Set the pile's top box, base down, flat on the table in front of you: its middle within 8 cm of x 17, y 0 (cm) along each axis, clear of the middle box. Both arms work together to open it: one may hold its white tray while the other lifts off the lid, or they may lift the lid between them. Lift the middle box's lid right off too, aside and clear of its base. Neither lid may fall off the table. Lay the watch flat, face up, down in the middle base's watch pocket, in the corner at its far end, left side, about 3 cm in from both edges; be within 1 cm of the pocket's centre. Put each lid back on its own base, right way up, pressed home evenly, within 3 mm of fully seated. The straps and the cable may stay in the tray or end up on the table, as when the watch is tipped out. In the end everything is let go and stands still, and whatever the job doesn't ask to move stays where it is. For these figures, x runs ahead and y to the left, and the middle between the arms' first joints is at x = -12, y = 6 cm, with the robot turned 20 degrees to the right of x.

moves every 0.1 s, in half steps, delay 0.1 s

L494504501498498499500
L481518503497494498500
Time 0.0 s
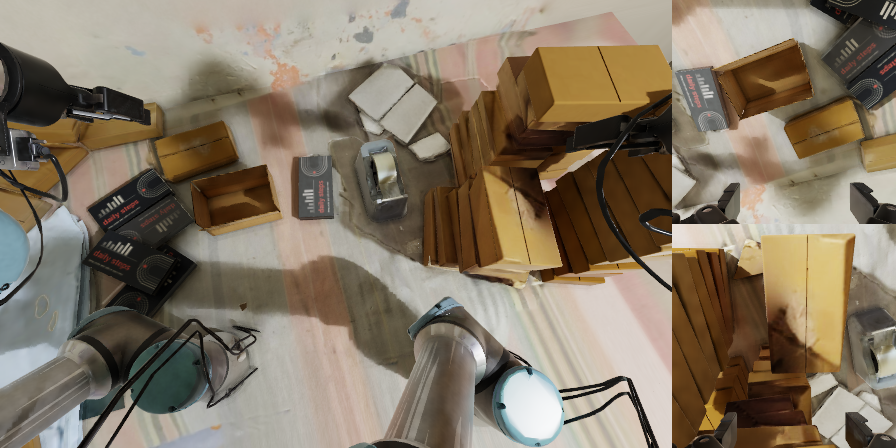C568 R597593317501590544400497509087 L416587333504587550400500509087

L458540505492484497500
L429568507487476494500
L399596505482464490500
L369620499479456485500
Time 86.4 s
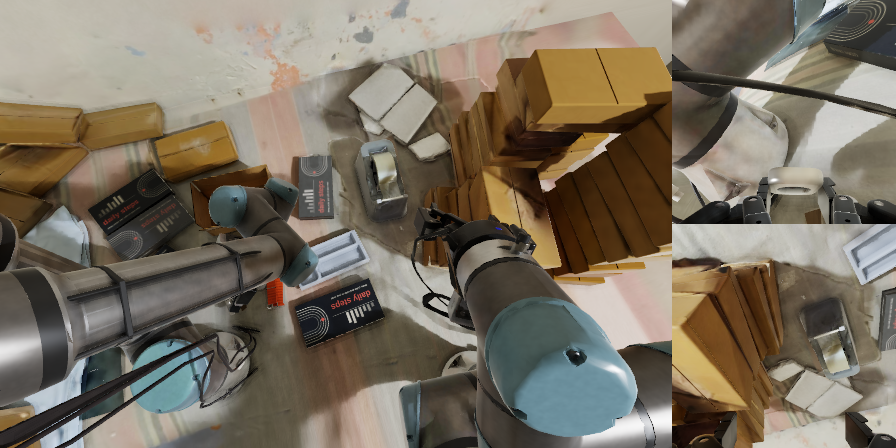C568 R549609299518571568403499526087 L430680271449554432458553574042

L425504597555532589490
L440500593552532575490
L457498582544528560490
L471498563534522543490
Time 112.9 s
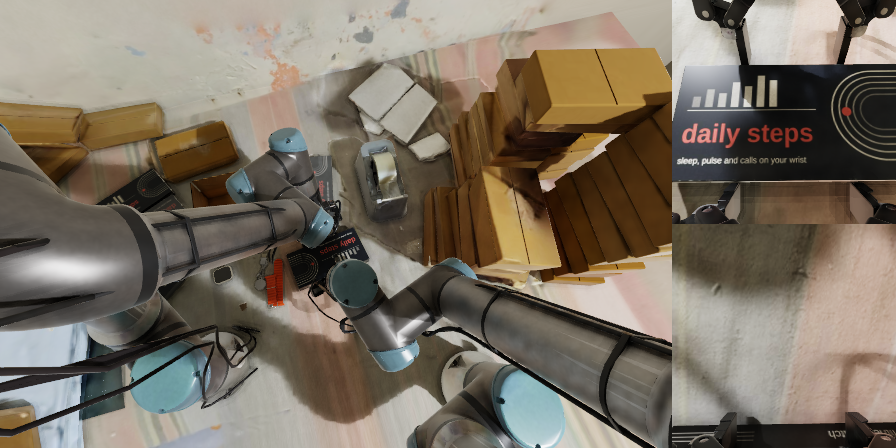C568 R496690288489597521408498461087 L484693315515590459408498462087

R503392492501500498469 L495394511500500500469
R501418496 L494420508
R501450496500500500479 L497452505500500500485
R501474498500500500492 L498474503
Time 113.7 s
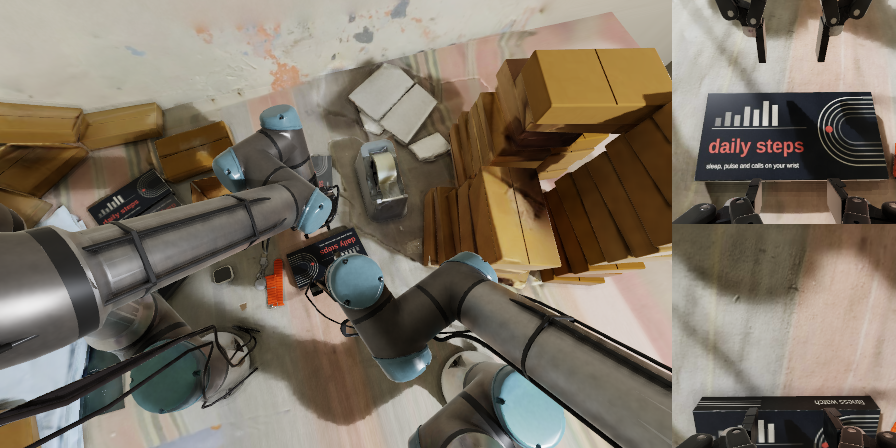C568 R497676286489597521408498461056 L484679316515590458408498462056

L499498504
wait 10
L502500511
L507496542504506501500
L515492591510512500500
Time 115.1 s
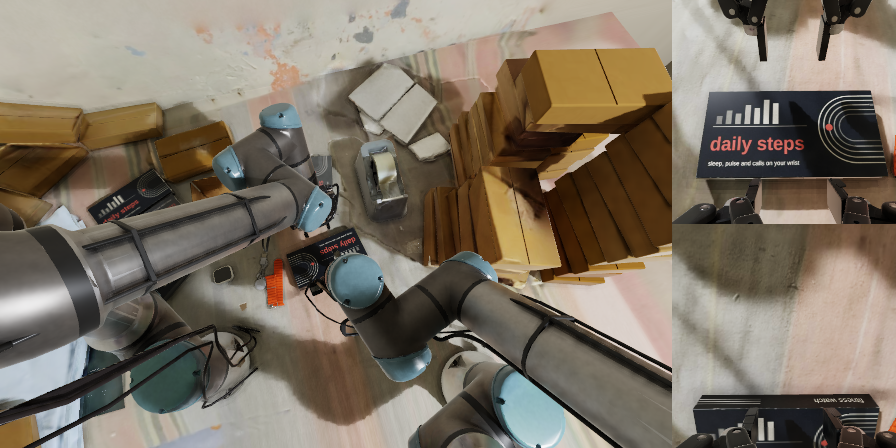C568 R496676286489597522408498461056 L484679317515590459408498462056

L519490647514520500500
L519490701519526501500
L511490744520532502500
L500494770522538503500
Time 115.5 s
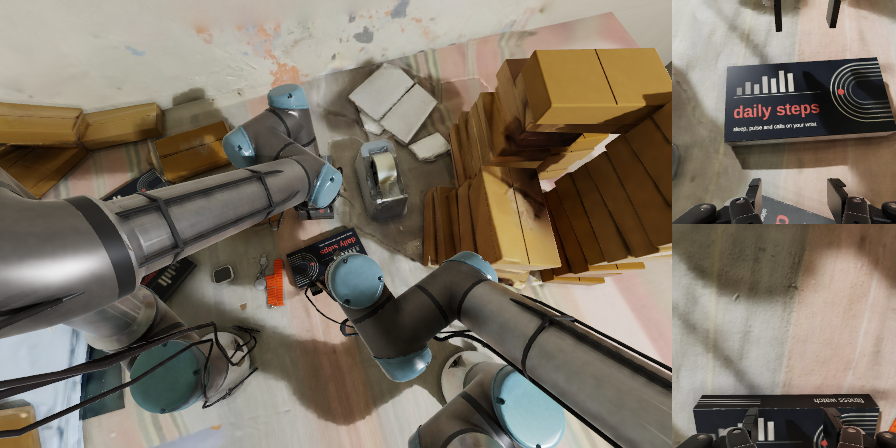C568 R496676286489597522408498461056 L486678333512592462405500468056

L495496714518530503500
L482500714517532504500
L471504709514532505500
L464506706514532505500
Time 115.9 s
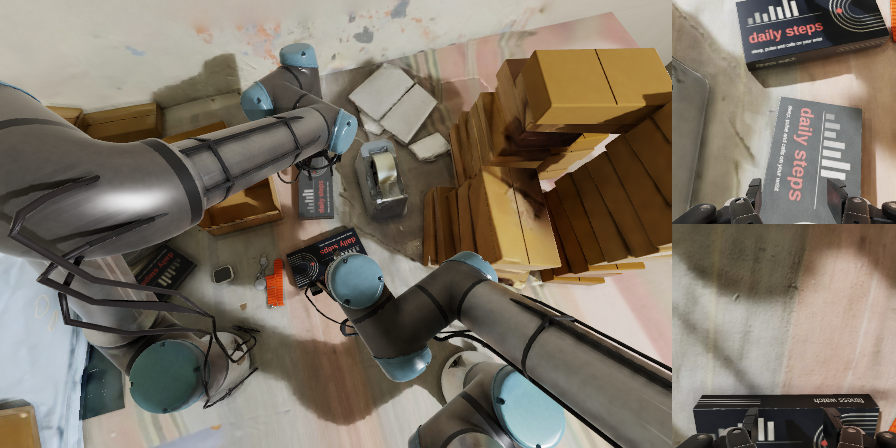C568 R496676286489597522408498461056 L486677361506595469402501482056

L459508688511528505500
L463508647509522504500
L473506598505516503500
L483504556503510502500
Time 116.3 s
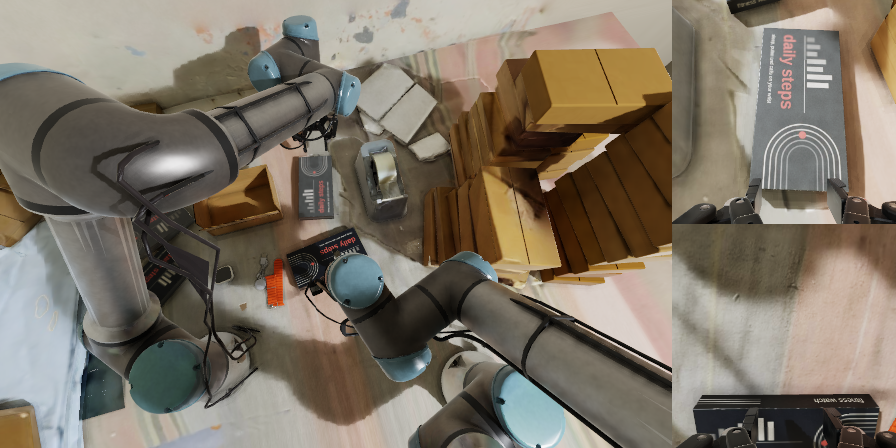C568 R496676286489597522408498461056 L481678384501596473400499493056

L491502528
L496502512
L498500506
hold
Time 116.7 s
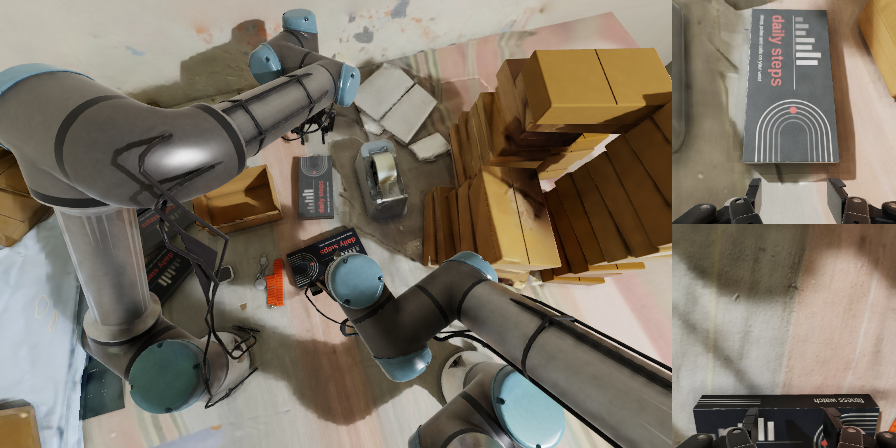C568 R496676286489597522408498461056 L480678389500597474400499497056

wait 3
R493498517500504500500
R477494564503516500500
R453494628506532499500
R429500689508550499500
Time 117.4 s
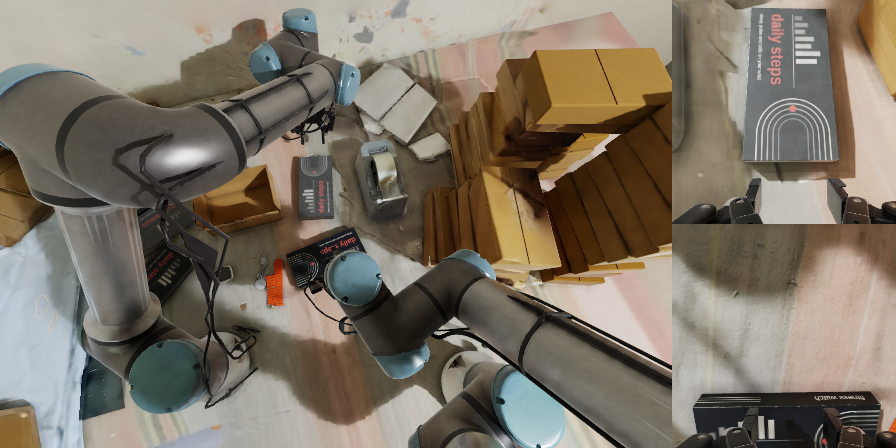C568 R496676289490597522407498463056 L480678389499597474400499497056

R417512728510560500500
R417526732510562500500
R430530695509552501500
R451526637507536500500
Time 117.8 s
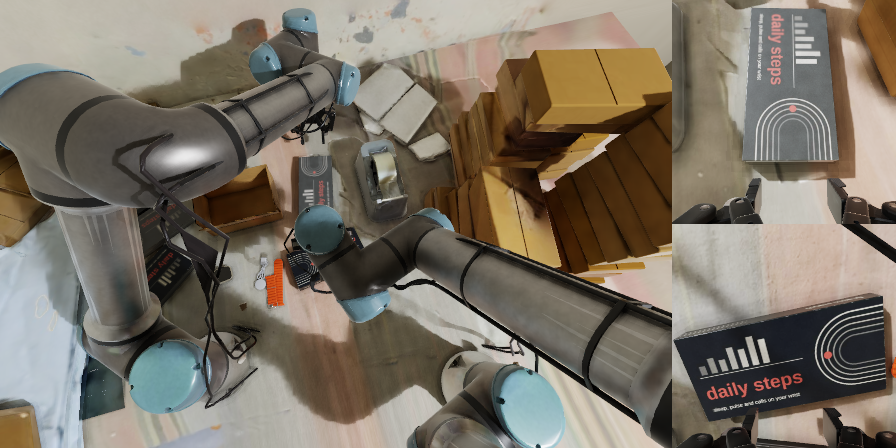C568 R487676313496596527401500485056 L480678389499597474400499497056

R471518584504522501500
R484510545503512500500
R491504523
R495500511
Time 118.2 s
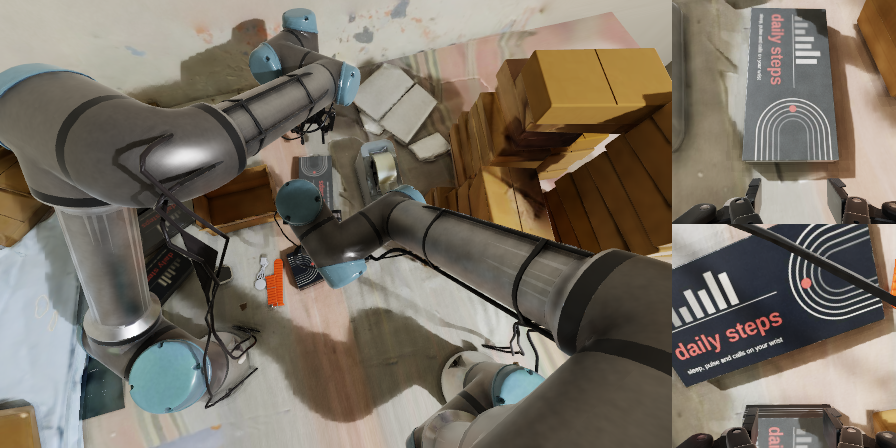C568 R482679325499596529400500497056 L480678389499597474400499497056

R497498505
hold
hold
hold
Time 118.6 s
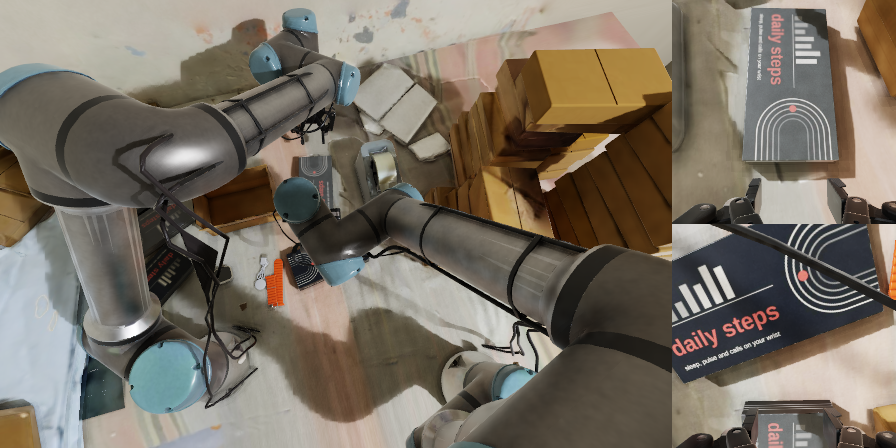C568 R482679326500596529400500498056 L480678389499597474400499497056

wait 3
R500512503 L501510498
R500524503 L501520496503500500500
R501534506 L502530494
R502542504 L502534494504500498500
R502542504 L502534494
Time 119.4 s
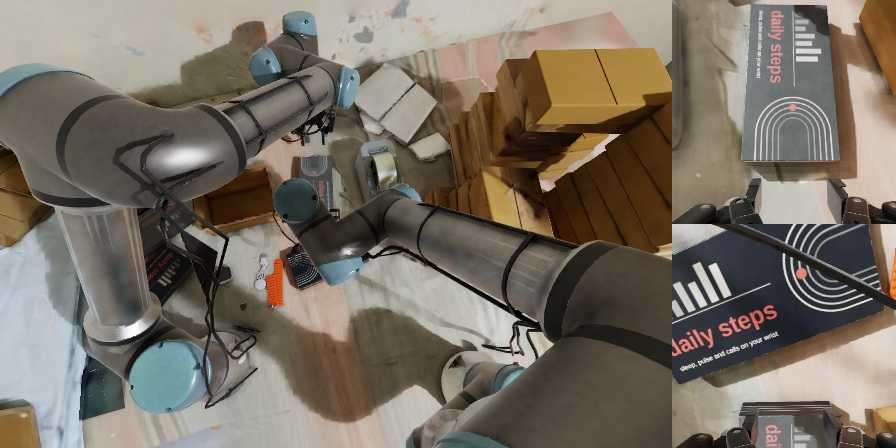C568 R481681327499596530400500498056 L480680389500597475400499497056

R502540504 L502532494504500498500
R502538504 L502530494
R503534502 L502528494503502500500
R503532502 L502526494
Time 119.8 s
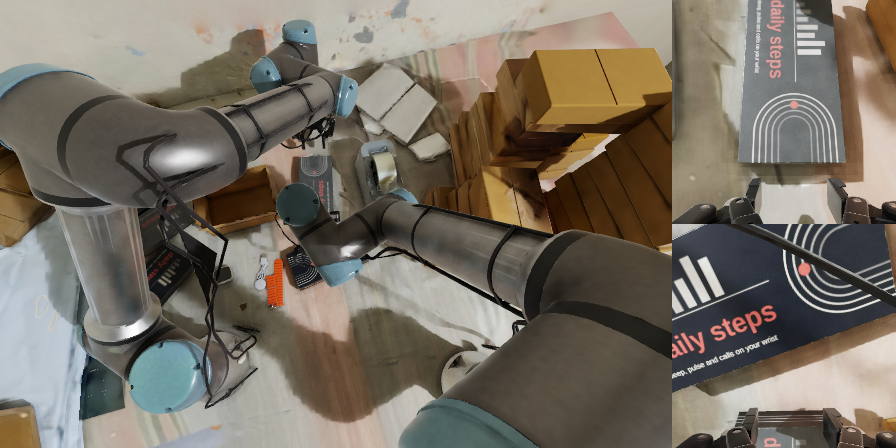C568 R481686327499596530400500498056 L480684388501597476400500497056

R502528501 L503524495503502500500
R502526501 L502522494
R502522504 L502520494
R502520504 L501518496
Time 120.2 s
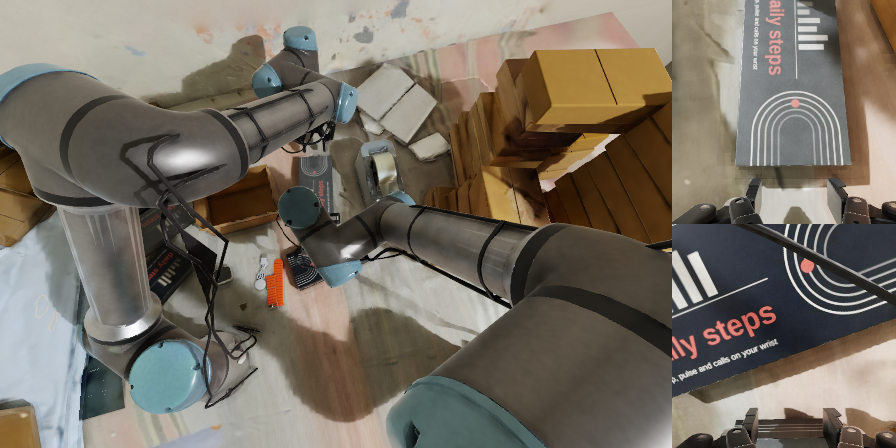C568 R481689328499596530400500498056 L480687388501597477400500497056

R502518504 L501518496
R502518504 L502516497
R503516502 L502516497
R503514502 L502514497
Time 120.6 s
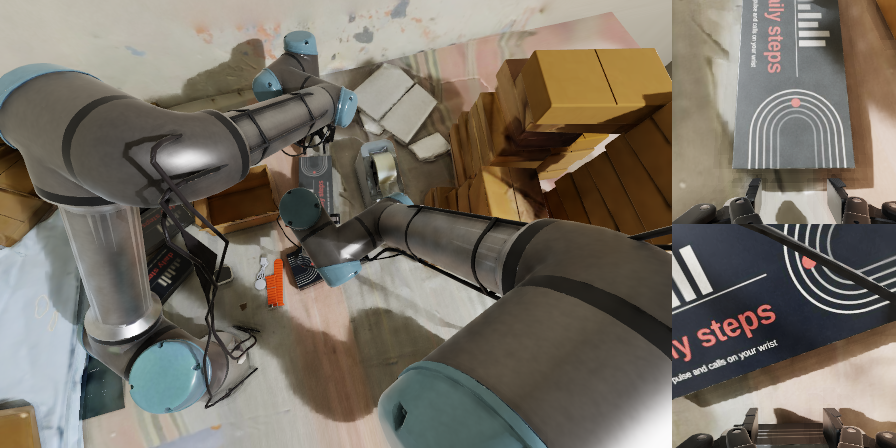C568 R481691328499596530400500498056 L480689387501598478400500497056

R503514502 L501512496
R502510501 L501510496
R500510503 L501508496
R502508504 L501508496
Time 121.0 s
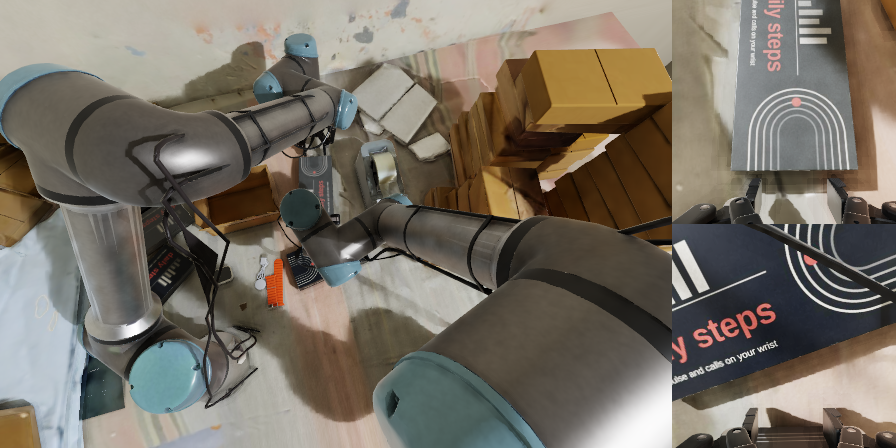C568 R481692328499596530400500498056 L480690387501598478400500498056

R501506506 L502506494
R503506507 L502506494
R501504508 L501506491
R500504507 L500504493
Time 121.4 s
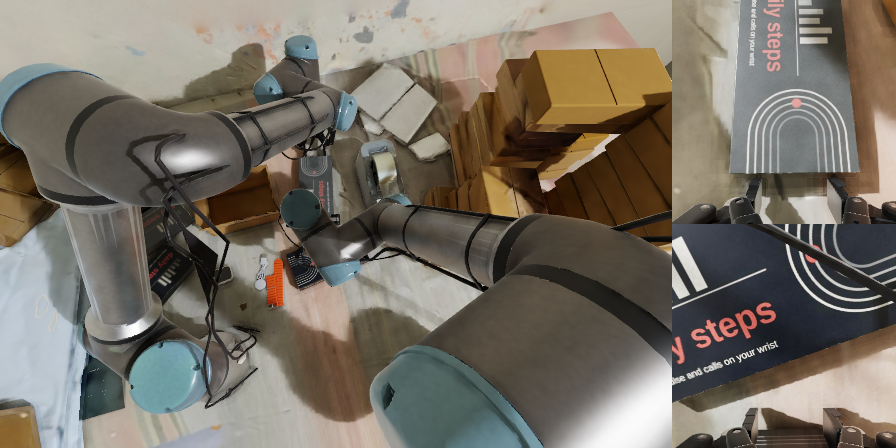C568 R482693329500596529400500498056 L480691387501597478400500498056

R500504507 L501504491
R501502508 L503502492
R501502508 L503500492
R500500510 L503498492
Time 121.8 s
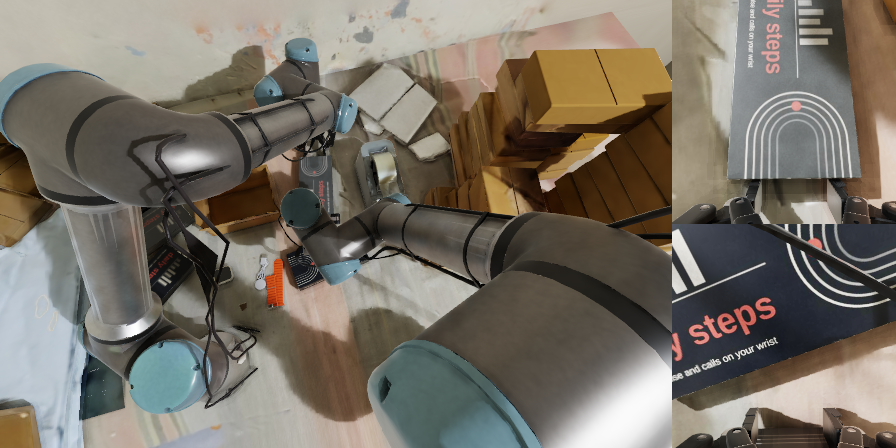C568 R482693329500596529400500498056 L480692386501597478400500498056

R501500508 L503498492
R500500507 L502496494
R501500506 L501498496
R501500506 L501498496
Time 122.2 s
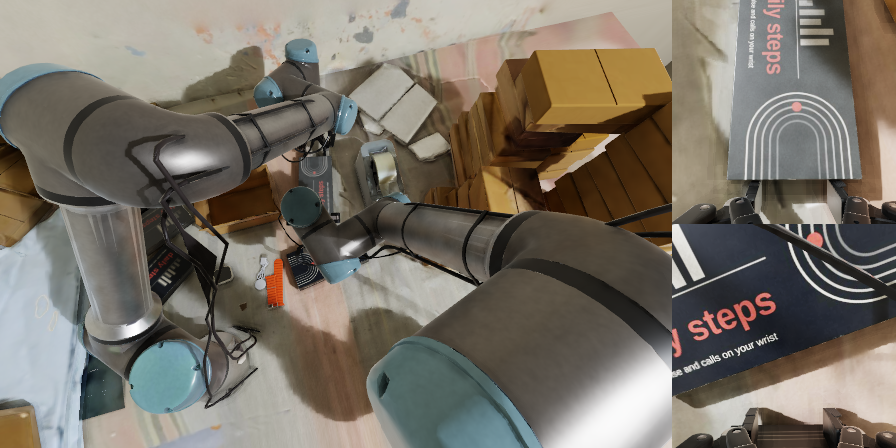C568 R482694330500596529400500497056 L480692385501598478400500498056

R501500506 L501498496
R502500504 L501498496
R502500504 L501498496
R502498504 L501498496
R502498504 L501498496
R501498506 L502500494
R501498506 L502500494
R501492506 L502494494
R501486506 L502488494
R501476506 L502478494
R501468506 L502470494
R501456508 L502458494
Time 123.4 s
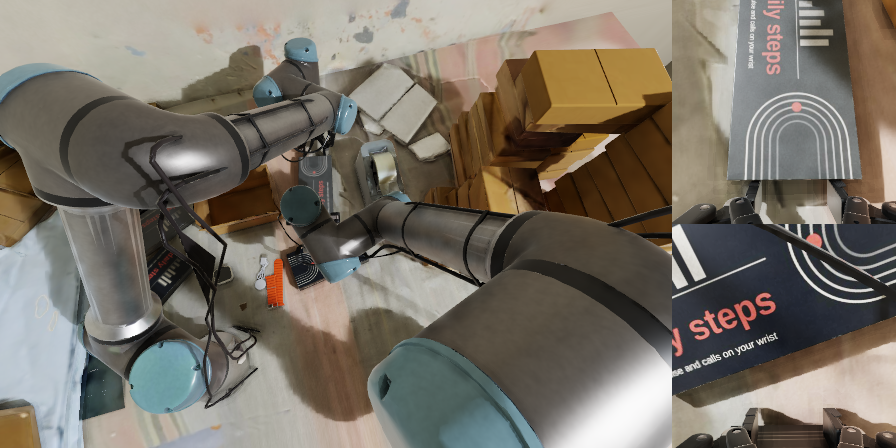C568 R481693330500596529400500497056 L480690385501598478400500497056

R501448508 L503450495
R501442508 L503444495
R501436508 L503440495
R501448508 L502454494
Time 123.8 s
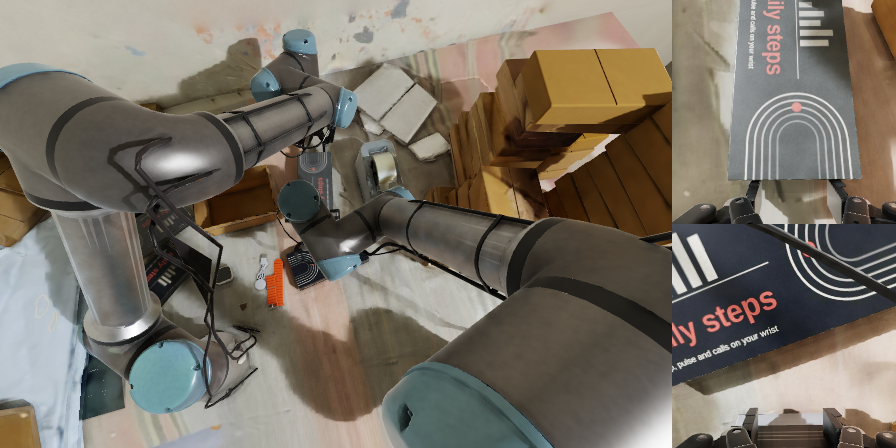C568 R482688330500596529400501497056 L480685385501598478400500497056

R500462507 L502466494
R500476507 L502480494
R500484507 L502490494
R500490507 L502494494
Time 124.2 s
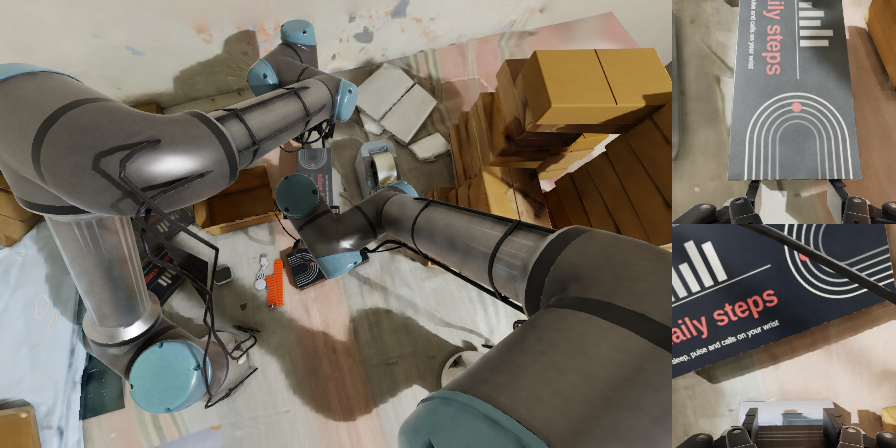C568 R482683330500596528400501497056 L480681385501598478400500497056

R500492507 L502496494
R501492508 L502498494
R501492508 L502498494
R503492495 L504498483
R506490485502498501500 L505498472497498500500
R509490472 L506498460
R511490464499496502500 L507500451494496501500
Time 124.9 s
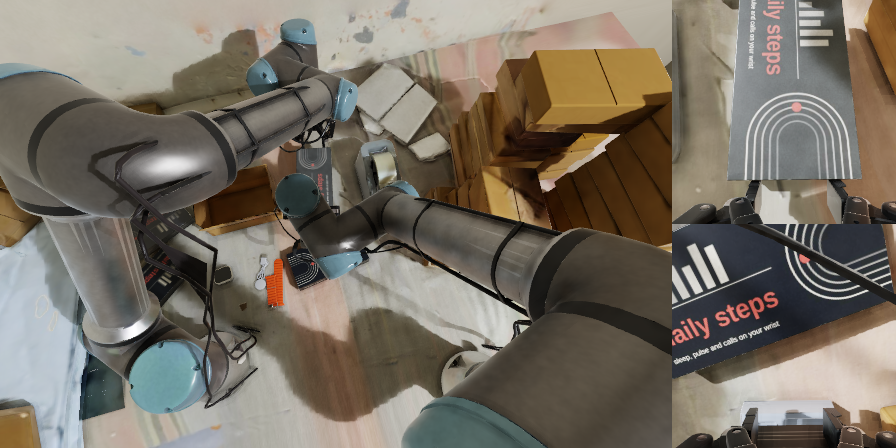C568 R482683329500596528400500497056 L480680384501598478400500497056

R508490471 L506500460
R509490470 L505500457
R508490467 L506500456
R511490464498498499500 L507500451496498499500
